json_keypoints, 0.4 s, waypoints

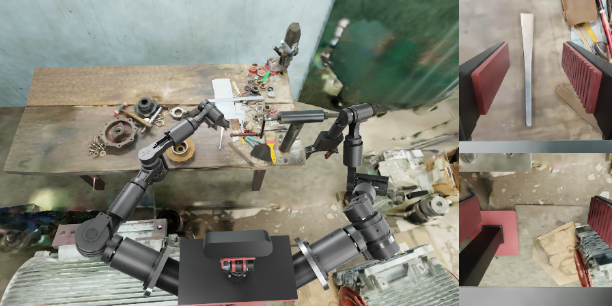R 450 -431 153, 3 1 -100, -2 -100 -1, 86. L 685 29 82, 29 -19 -94, -14 -98 16, 47. Camera -136 30 1343, 47 -3 -88, -4 -100 1
{"right": {"points": [446.5, -432.5, 272.7, 451.4, -378.0, 153.6, 449.6, -483.6, 152.0]}, "left": {"points": [650.7, 52.1, 194.2, 680.8, -4.0, 87.1, 690.1, 61.8, 76.4]}}

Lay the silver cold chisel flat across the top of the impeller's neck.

{"right": {"points": [446.5, -432.4, 272.7, 451.3, -378.0, 153.5, 449.6, -483.5, 152.0]}, "left": {"points": [637.6, 57.6, 138.0, 667.4, 1.4, 30.7, 676.7, 68.1, 20.0]}}
